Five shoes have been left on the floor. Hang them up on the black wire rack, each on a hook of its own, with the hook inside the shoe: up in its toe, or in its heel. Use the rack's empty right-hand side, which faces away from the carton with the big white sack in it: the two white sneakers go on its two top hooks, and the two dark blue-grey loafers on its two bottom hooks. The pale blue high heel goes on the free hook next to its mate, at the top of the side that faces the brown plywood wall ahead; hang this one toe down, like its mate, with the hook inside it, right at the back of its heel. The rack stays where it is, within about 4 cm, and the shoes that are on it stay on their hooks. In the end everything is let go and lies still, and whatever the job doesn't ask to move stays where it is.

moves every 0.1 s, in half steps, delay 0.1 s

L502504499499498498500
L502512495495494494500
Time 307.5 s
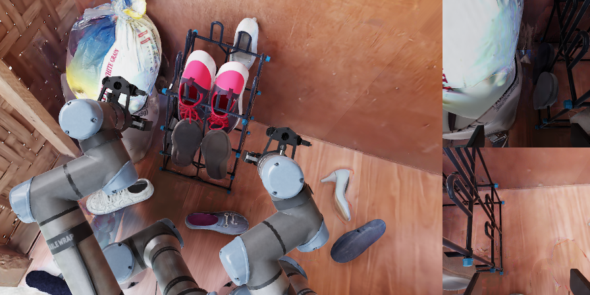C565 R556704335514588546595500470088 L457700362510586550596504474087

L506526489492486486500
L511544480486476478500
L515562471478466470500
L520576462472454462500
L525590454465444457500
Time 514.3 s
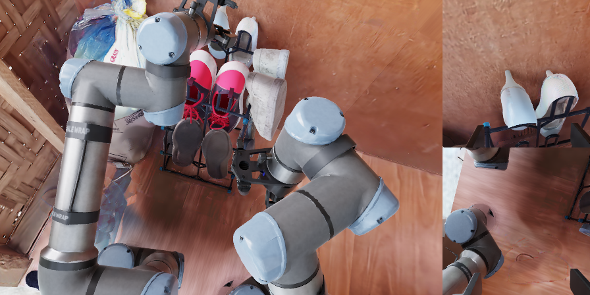C565 R543671296498599489495511599088 L512643400531559575589509456087

hold
hold
hold
hold
hold
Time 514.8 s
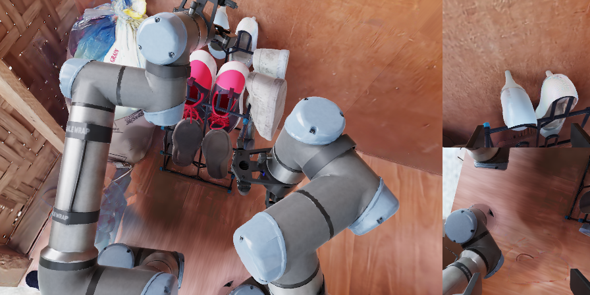C565 R543671296498599489495511599088 L512643400531559575589509456087

done
